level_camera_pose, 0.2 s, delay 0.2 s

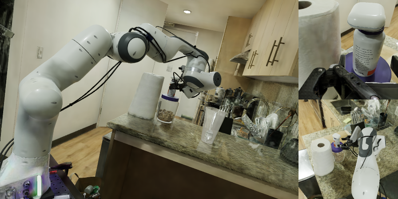R 197 127 1222, -41 34 85, 90 1 43, 74. Camera 352, 4 19 98, 97 -23 0
R549532556459534585590501543074

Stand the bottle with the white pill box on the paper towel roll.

R548533560460534585590501543074
